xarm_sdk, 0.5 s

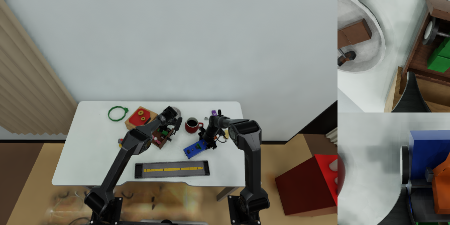R 349 -183 65, -8 15 -99, -88 -47 0, 60. L 472 63 79, 22 20 -96, -92 37 -14, 45. Camera -110 18 1065, 57 1 -82, 0 -100 -1
right.set_servo_cartesian([348.6, -183.4, 65.3, 179.9, 9.6, -62.2])
right.set_gripper_position(511)
left.set_servo_cartesian([471.6, 63.2, 79.1, -171.8, 15.2, -109.6])
left.set_gripper_position(382)

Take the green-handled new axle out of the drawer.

right.set_servo_cartesian([348.4, -183.4, 65.3, 179.8, 9.6, -62.2])
right.set_gripper_position(162)
left.set_servo_cartesian([457.3, 73.7, 71.1, -179.8, 19.9, -124.1])
left.set_gripper_position(391)
